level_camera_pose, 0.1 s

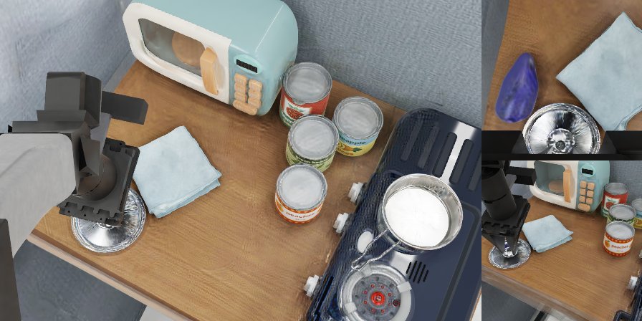R -179 748 253, 5 97 24, 97 0 -22, 27. Camera 769, 0 91 41, 100 0 0
R455687313505597524597500478027

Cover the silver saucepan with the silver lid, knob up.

R455688315505596527597501478026
